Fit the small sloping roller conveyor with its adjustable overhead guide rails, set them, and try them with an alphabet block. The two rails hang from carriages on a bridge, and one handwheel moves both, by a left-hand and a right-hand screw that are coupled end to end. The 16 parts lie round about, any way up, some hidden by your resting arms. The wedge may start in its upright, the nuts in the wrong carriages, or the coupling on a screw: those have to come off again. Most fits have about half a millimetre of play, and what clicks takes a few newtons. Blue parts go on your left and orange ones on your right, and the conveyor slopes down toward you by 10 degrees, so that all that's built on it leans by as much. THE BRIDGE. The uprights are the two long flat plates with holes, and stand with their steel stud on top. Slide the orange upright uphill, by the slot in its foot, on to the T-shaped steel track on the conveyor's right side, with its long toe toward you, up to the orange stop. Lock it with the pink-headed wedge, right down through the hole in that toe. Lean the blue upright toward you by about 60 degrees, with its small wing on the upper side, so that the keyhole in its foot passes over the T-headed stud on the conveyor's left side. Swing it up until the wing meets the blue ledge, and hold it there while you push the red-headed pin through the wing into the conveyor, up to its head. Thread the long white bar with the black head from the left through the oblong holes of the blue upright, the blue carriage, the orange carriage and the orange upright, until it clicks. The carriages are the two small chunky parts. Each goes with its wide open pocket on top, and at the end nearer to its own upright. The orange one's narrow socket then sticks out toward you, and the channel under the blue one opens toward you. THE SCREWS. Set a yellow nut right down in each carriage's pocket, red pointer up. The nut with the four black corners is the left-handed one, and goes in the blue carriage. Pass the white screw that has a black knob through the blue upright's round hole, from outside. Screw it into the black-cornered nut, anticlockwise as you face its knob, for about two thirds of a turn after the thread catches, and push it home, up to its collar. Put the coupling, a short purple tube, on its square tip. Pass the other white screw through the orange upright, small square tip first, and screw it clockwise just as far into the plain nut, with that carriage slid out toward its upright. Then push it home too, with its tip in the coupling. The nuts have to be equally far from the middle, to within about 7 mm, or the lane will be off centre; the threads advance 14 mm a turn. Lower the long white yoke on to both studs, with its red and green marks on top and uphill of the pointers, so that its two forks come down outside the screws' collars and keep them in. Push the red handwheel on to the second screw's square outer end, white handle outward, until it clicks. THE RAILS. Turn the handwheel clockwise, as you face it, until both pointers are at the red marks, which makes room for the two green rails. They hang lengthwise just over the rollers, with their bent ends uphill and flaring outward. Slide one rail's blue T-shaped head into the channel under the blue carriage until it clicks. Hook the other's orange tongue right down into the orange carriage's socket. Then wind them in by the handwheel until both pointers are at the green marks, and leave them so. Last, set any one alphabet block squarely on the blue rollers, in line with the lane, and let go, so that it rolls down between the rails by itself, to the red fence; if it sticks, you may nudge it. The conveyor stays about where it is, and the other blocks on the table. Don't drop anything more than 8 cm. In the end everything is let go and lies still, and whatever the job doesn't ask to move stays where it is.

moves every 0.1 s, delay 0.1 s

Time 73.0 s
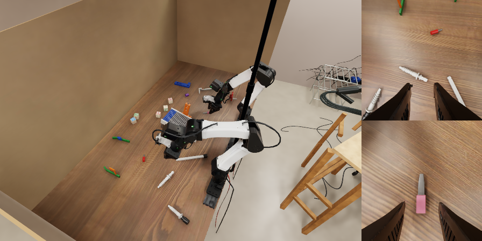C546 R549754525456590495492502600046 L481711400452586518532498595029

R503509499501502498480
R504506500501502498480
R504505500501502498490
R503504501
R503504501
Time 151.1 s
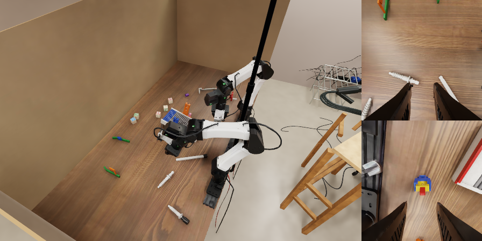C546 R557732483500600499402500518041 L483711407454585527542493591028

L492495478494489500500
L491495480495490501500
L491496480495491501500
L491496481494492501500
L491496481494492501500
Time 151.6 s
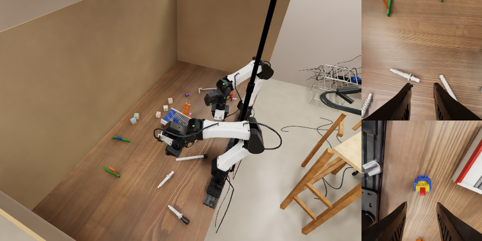C546 R558732483500600500402501518041 L482710404453585524537494593028

L493498485495494500500
L496502489496496499500
L498503494498498499500
L499502497
hold
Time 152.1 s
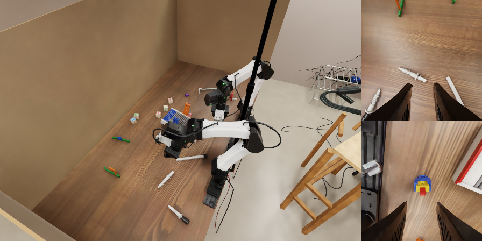C546 R557732483500600500402500518041 L481710401452586519533498594028

hold
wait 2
R499507500501497501500
R499514500502496501500
R501515501502495500500
R502513502502496499500
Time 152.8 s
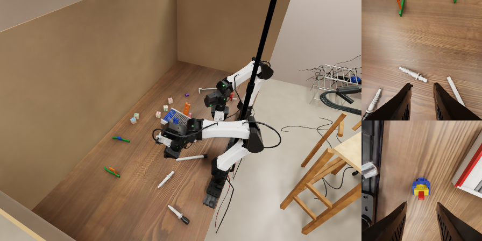C546 R557736482500600500401500515041 L481710401452586518533498595028

R500510501502497500500
R500509501
R500506501
R501506502
R500507501
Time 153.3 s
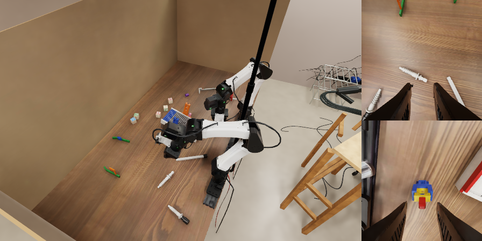C546 R557739482500600500401500514041 L481710401452586518533498595028

R501509501
R500506501
R501503501500501500500
R500501501499502500500
R500500501499502500481
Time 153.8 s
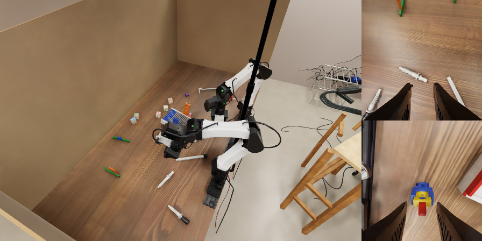C546 R557742482500600501401500514041 L481710401452586518533498595028

R499499501500501500481
R499499501500501500491
hold
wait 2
R500499500500501500494
R500499500500501500494
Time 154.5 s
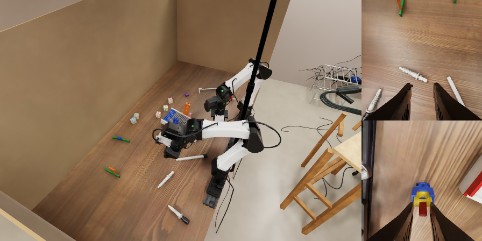C546 R557742482500600501401500514020 L481710401452586518533498595028

hold
hold
hold
hold
R499499500500500501483
